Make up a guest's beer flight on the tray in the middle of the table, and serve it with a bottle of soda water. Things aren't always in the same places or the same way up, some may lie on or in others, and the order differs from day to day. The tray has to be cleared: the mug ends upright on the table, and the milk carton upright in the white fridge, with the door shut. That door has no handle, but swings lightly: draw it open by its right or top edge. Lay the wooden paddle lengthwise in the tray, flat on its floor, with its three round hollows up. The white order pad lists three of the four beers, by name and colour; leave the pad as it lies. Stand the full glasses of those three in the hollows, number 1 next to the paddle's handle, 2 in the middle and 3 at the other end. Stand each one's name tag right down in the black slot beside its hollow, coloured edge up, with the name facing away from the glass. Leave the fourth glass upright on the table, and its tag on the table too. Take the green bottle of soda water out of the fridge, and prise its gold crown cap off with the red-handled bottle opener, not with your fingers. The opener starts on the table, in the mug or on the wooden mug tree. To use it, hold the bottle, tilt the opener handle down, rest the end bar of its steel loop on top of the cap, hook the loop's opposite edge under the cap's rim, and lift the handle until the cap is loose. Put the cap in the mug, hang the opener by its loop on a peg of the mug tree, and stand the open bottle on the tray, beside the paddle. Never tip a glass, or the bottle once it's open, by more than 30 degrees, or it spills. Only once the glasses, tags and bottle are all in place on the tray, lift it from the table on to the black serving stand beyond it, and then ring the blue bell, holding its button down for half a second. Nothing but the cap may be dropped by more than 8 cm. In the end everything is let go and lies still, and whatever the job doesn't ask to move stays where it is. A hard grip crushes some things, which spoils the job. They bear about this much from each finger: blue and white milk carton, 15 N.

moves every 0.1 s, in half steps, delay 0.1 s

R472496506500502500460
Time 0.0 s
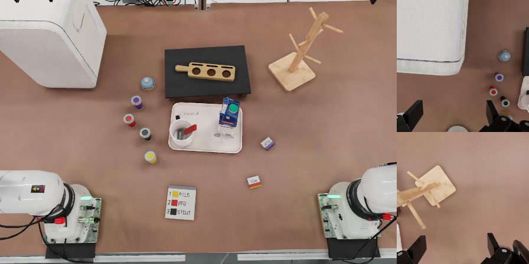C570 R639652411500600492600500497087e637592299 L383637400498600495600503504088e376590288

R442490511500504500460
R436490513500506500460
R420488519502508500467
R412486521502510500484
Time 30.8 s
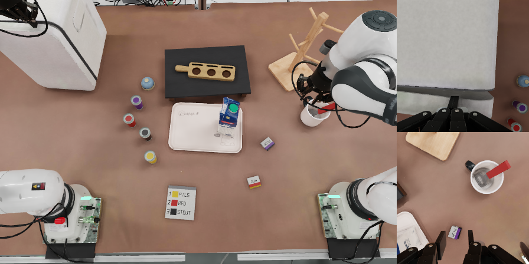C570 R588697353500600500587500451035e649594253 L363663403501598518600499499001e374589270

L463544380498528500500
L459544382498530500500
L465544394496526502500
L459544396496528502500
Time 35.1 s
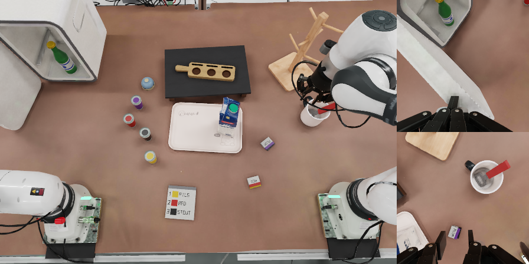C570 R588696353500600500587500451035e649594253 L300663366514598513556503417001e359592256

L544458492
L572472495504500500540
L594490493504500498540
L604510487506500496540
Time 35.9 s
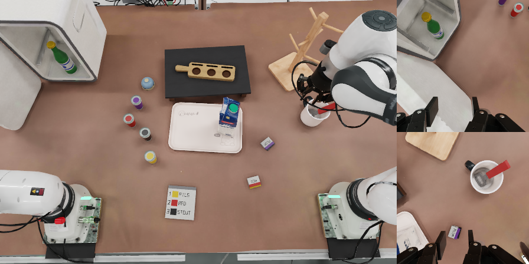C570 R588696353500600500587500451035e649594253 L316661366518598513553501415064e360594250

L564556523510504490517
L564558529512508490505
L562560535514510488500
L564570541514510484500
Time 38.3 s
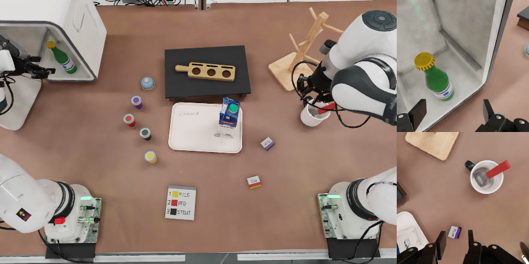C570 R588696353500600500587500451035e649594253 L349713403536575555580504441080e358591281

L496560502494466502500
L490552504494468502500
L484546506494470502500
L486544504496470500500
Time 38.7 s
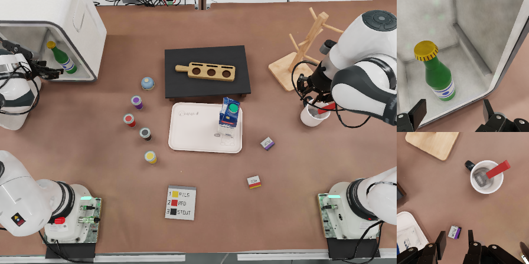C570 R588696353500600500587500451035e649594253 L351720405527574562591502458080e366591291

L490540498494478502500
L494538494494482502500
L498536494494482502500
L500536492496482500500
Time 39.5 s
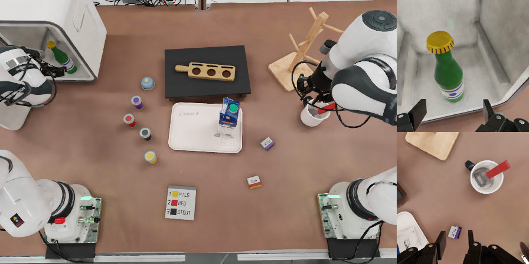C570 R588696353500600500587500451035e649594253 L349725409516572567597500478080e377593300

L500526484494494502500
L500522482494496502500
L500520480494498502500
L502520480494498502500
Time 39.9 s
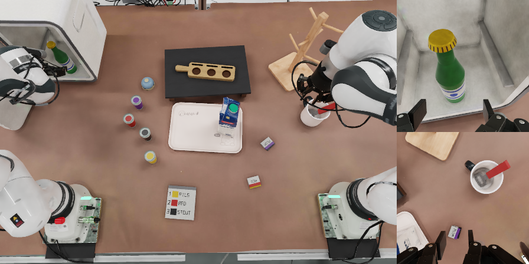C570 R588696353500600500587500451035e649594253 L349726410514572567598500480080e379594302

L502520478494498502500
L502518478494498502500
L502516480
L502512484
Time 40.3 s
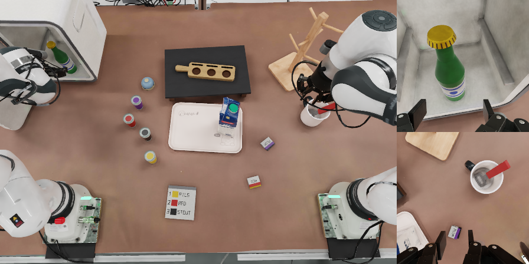C570 R588696353500600500587500451035e649594253 L349728409513574566598500480080e380594302

L500506490
L500500496
hold
hold
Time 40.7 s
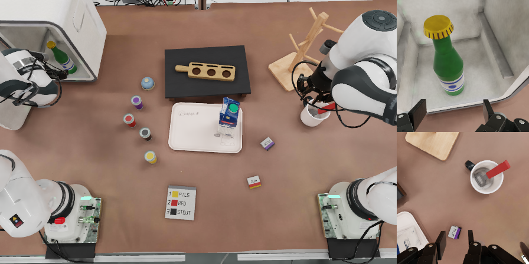C570 R588696353500600500587500451035e649594253 L349729407512575565598501481080e380594302

L500496502
L502496502
L502496502
L502496502
L502496502
L502496502
L502496502
L502496502
L502496502
L500496502
L500496502
L500496502
L500504520
L502510540
L499520560
L493534568498500500500
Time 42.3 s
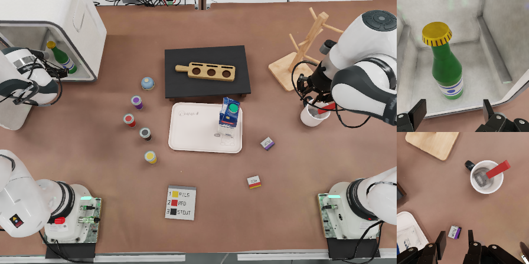C570 R588696353500600500587500451035e649594253 L351727410514573567598500480080e381595303

L486542554
L482550548494500504500
L484552542494500504500
L484546540494500504500
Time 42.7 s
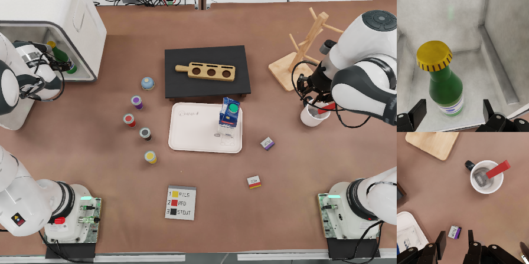C570 R588696353500600500587500451035e649594253 L351729419514573567598499480080e387598310

L484540530
L484536526
L486534522
L488532522
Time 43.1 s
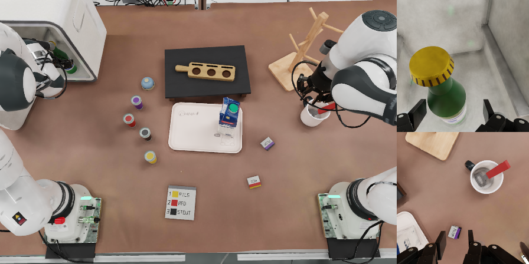C570 R588696353500600500587500451035e649594253 L351731422513573567598500480080e391601314

L488534522
L488532516
L486534514
L486534514
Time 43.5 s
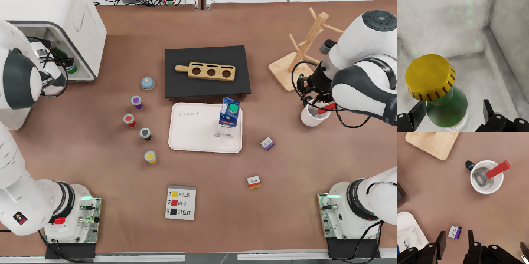C570 R588696353500600500587500451035e649594253 L351732425513573567598500480080e392603316

L488532512
L488530508
L488530504
L488528502
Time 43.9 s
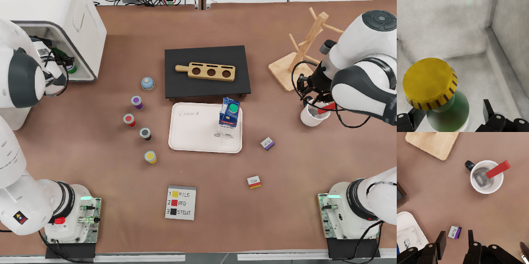C570 R588696353500600500587500451035e649594253 L351732426513573567598501480080e393604318

L488528502
L488526502
L490524502
L492520502
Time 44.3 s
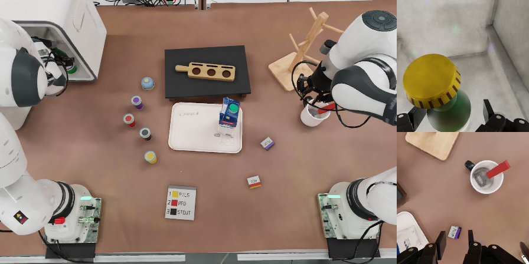C570 R588696353500600500587500451035e649594253 L350734426513573566598500480080e393605319

L496512502
hold
L502496500
L502492498
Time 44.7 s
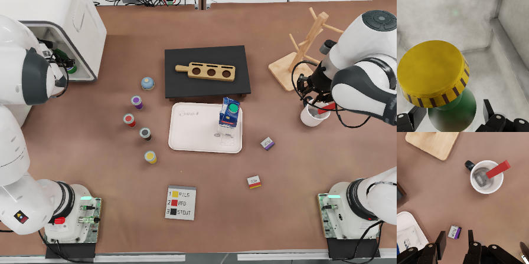C570 R588696353500600500587500451035e649594253 L349737427513575565598500480080e395607321

L502492496
L502492496
L502492496
L502492496
L502492496
L502492496
L502492496
L502494496
L502496494
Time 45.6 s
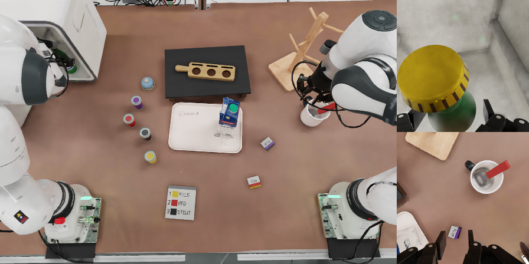C570 R588696353500600500587500451035e649594253 L349736427513574566598500480080e395607321

L500498492
L500502492
L500502492
L500502496
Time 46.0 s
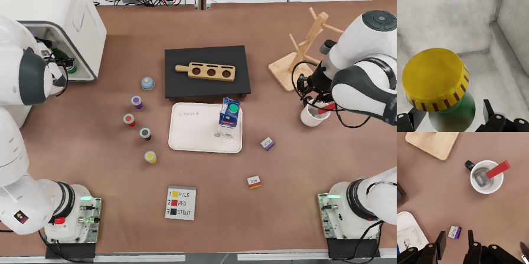C570 R588696353500600500587500451035e649594253 L349736427513574566598500480080e394607321

hold
L502500500500502500460
L502500500500502500460
L502500500500502500460
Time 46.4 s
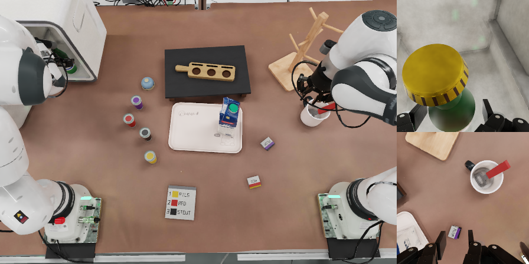C570 R588696353500600500587500451035e649594253 L349736426513574565598500480063e394606321

L500500500500500500460
L500500502500500500460
L500500502500500500460
L500500502500500500460
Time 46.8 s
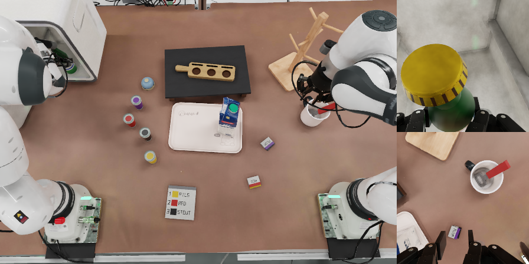C570 R588696353500600500587500451035e649594253 L349736426513575565598500480053e394606320

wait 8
L504486484
L506470466
L511468438
L517468418
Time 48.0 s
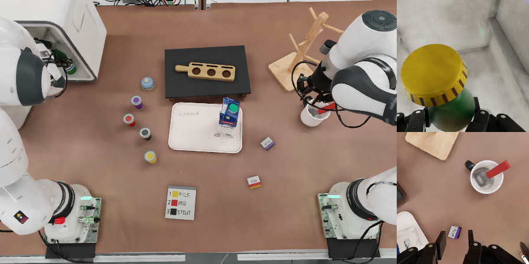C570 R588696353500600500587500451035e649594253 L349736425513575565598501480053e393605319

L525470404
L527474400504500496490
L539472404506504494490
L549470412508506494490
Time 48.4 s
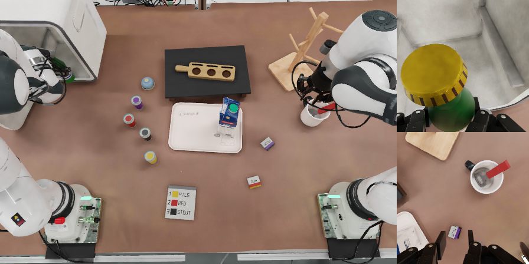C570 R588696353500600500587500451035e649594253 L351734411513577563598501479053e388599310

L571464443508514494490
L588458469508522494490
L600456491506526496490
L572464501506520498490
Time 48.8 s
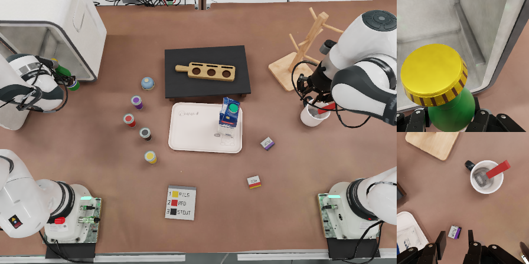C570 R588696353500600500587500451035e649594253 L362731402521575562595500469053e378593299

L572468503504522500490
L576470503502524500490
L588468501502528500490
L570470503502520498490
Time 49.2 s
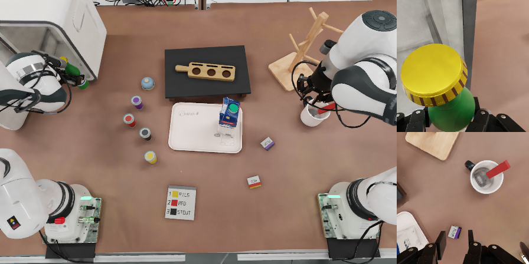C570 R588696353500600500587500451035e649594253 L372728402528575560591500458053e374592295

L574470499502518498490
L578468495502518498490
L590468493500522498490
L572470495500516498490
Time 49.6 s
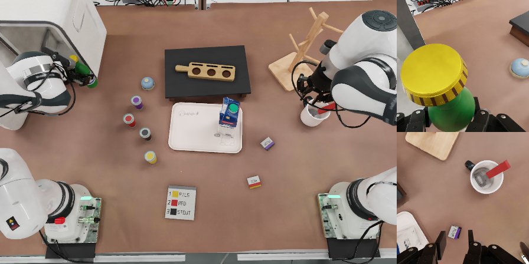C570 R588696353500600500587500451035e649594253 L383726401535575557585501447053e373591293

L574470493500516498490
L578470491502516498490
L588468487502518498490
L570472489500514498490
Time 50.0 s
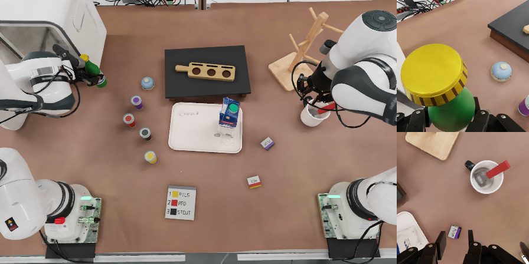C570 R588696353500600500587500451035e649594253 L397723399541575552578501437053e372590290

L574472489500514498490
L578472489500516498490
L588470487500518498490
L570474489500512498490
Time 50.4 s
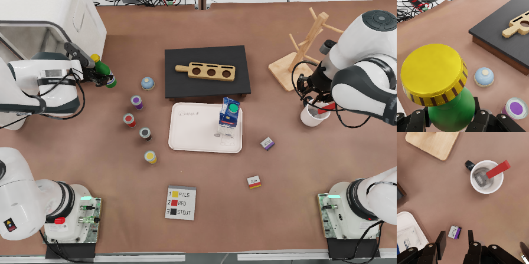C570 R588696353500600500587500451035e649594253 L406721398546575548572501430053e371590289

L574472489500514498490
L578472491500516498490
L588468491500518496490
L572472495500512496490
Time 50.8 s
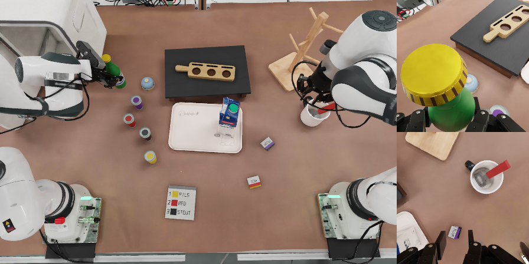C570 R588696353500600500587500451035e649594253 L419718395551575542563501423053e372590288

L578472505502514496490
L584474517502518496490
L598474525500522496490
L578482527500514498490
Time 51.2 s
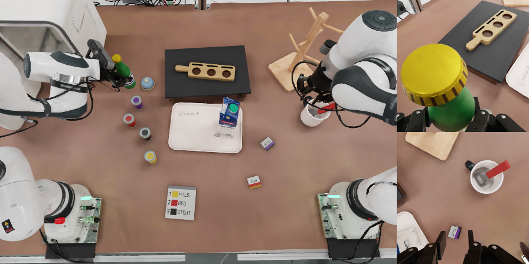C570 R588696353500600500587500451035e649594253 L430715394556574537554500416053e374590288

L574494543498514500490
L575506555498516502490
L583512567498520504490
L565516563498514504490
